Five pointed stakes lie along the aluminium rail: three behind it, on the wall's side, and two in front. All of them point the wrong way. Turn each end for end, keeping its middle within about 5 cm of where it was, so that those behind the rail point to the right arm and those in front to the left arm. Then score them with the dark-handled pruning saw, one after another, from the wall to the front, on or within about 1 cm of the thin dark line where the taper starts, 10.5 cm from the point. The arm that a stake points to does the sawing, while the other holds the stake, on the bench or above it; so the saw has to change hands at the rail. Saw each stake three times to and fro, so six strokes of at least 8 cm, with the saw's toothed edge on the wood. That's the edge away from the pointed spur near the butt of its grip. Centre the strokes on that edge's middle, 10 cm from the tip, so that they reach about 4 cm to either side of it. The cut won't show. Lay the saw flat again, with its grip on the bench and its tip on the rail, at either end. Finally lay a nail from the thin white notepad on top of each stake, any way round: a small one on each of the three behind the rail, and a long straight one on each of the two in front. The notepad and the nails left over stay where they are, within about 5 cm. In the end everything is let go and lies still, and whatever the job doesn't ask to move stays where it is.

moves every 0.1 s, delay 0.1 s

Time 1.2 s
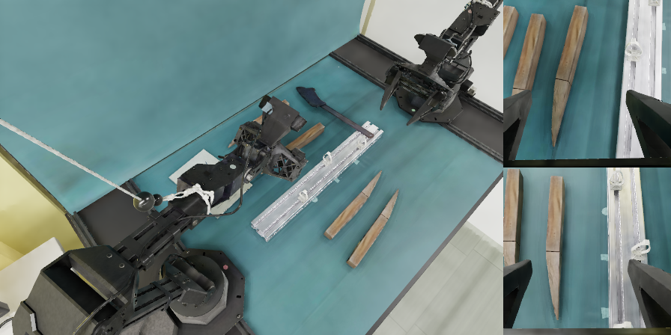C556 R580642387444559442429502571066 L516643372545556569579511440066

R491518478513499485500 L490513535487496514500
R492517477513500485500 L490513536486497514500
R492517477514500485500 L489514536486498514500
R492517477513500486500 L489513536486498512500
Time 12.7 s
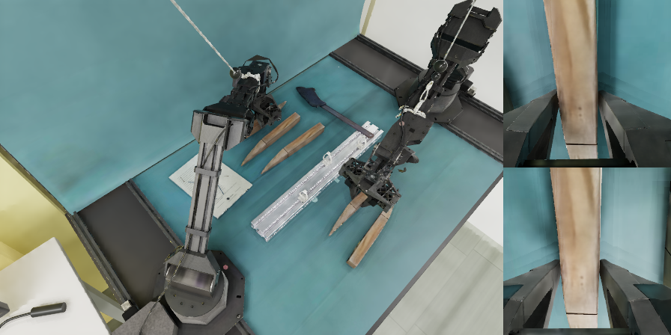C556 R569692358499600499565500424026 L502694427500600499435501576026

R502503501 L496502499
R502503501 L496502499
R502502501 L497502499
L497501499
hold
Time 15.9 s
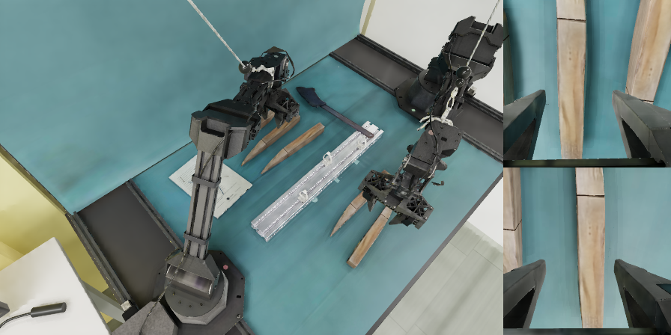C556 R575677341501600501574500432047 L511679415499600497426501567046

R502497492 L508495497
R502497494 L508495497
R501498497 L506495497
R500499499 L503497499
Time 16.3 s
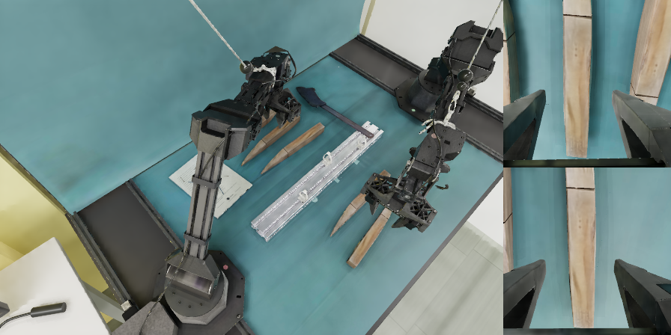C556 R576677338501600501575500433047 L512678415499600498426501568046

hold
hold
hold
hold
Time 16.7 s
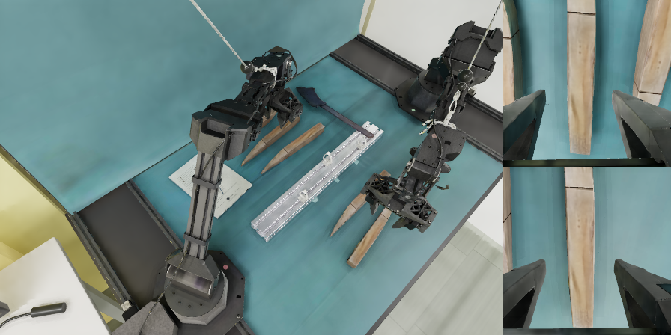C556 R576677338501600501574500433047 L513677415500600498426501568046

R501509501 L498509498501502500500
R502519503 L495519497501503500500
R504528505 L494527496500504500500
R504528505 L494526497499503501500
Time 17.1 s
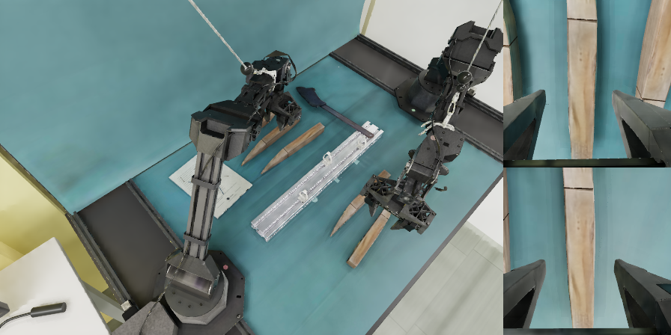C556 R576680338500600500574500433047 L512681414500600499428501569046

R504525505500500500500 L495524497499502501500
R504521504 L494523498
R504518504 L494524497498502501500
R504513504 L495521497498502501500
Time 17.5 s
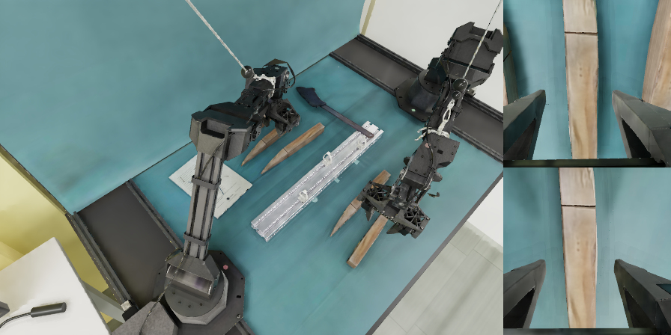C556 R576687339499600499574499433047 L512686413500600500429500571046

R503512504 L495519498
R503512503 L495518499
R503513503 L495519498
R503513504 L495519498
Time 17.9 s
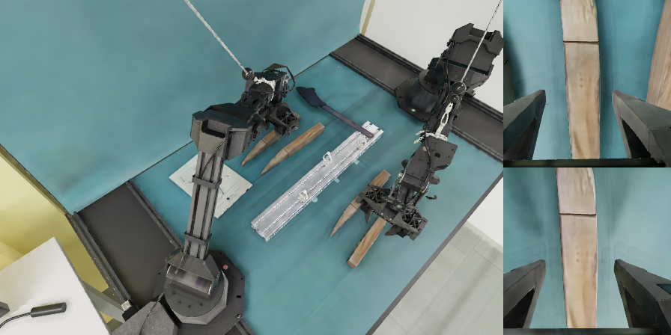C556 R576690339499600498574499433047 L512689413500600500430500571046

R503512503 L494518498
R503509503 L495516498
R503506504 L495513499
R503505504 L494512498
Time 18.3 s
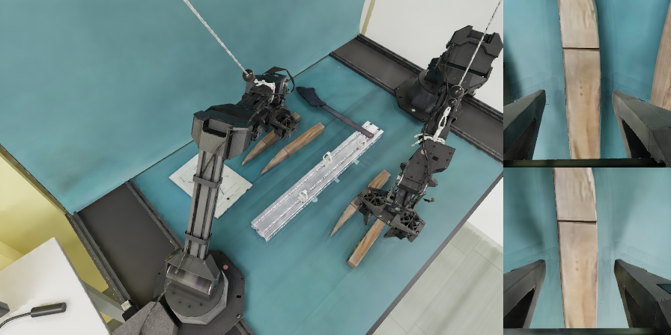C556 R576692339499600498574499433047 L512691413500600500430500571046

R503504503 L495511498
R503503503 L494511498
R503503503 L495511498
R502502502 L495508499
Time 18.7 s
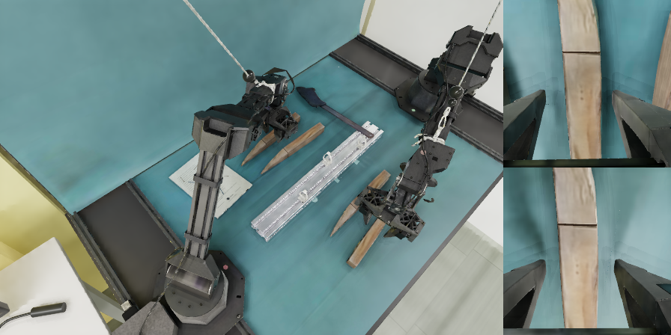C556 R577693339500600499574500433047 L512692413500600500430500572046

R501501502 L496504500
L497502500
hold
hold
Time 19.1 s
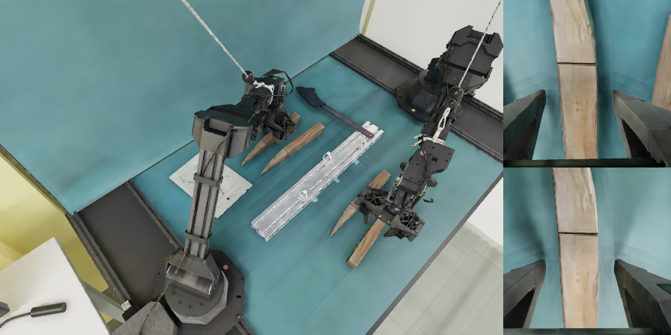C556 R577694340500600500574500433047 L510694413499600499430501572046

hold
hold
R500499499500500500460 L501500500500500500460
R500499500500500500460 L501500500500500500460
R500499499500500500467 L501500500500500500467
